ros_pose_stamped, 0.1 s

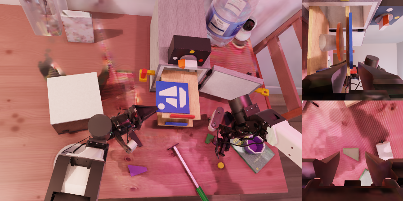R 352 -155 55, 11 21 -97, 88 -47 0, 47. L 411 71 146, 39 -92 1, -2 1 100, 20. Camera 147 201 847, 38 -16 -91, -6 -99 15
right_pose: {position: {x: 0.3518, y: -0.1547, z: 0.0547}, orientation: {x: -0.850, y: -0.513, z: -0.104, w: 0.061}}
right_gripper: {position: 0.0472}
left_pose: {position: {x: 0.4112, y: 0.0715, z: 0.1455}, orientation: {x: 0.690, y: 0.136, z: 0.146, w: 0.696}}
left_gripper: {position: 0.0198}

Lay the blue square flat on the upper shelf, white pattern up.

right_pose: {position: {x: 0.3518, y: -0.1547, z: 0.0546}, orientation: {x: -0.850, y: -0.513, z: -0.104, w: 0.061}}
right_gripper: {position: 0.0484}
left_pose: {position: {x: 0.4020, y: 0.0896, z: 0.1688}, orientation: {x: 0.691, y: 0.135, z: 0.140, w: 0.696}}
left_gripper: {position: 0.0199}
